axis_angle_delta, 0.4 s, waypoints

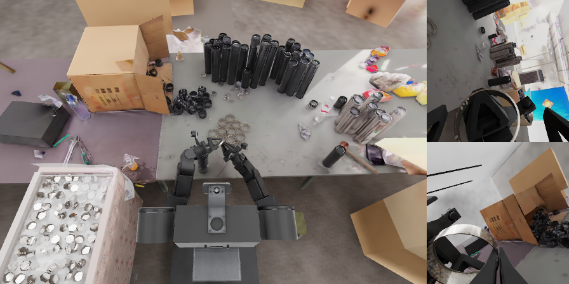R 459 -41 298, 66 67 34, 74 -49 -46, 3. L 440 -11 327, 52 -84 -17, -21 -32 92, 99. Camera -153 15 1311, 52 -1 -85, -1 -100 0

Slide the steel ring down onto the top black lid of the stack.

right position: -0.1 0.3 0.2; rotation: 0.96 -0.23 0.14 0.6; gripper: 0.0
left position: 0.1 -0.1 -0.1; rotation: -0.32 0.95 -0.01 0.4
